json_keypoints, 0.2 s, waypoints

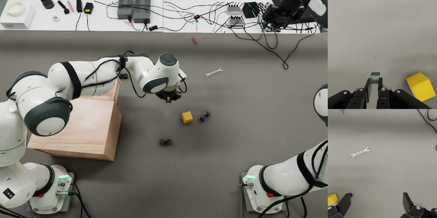R 611 -509 429, -3 3 -100, 4 -100 -3, 89. L 403 -53 111, -3 -3 -100, -13 -99 4, 16. Camera -54 -17 1074, 39 -1 -92, 0 -100 1
{"right": {"points": [614.9, -512.5, 549.3, 608.8, -454.3, 431.2, 613.5, -563.1, 427.6]}, "left": {"points": [406.7, -49.2, 231.1, 400.9, -71.2, 111.9, 405.8, -35.2, 110.6]}}

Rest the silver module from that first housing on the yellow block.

{"right": {"points": [614.9, -512.5, 549.3, 608.8, -454.3, 431.2, 613.5, -563.1, 427.7]}, "left": {"points": [391.0, -80.6, 237.2, 389.9, -90.5, 117.2, 392.1, -70.6, 117.3]}}
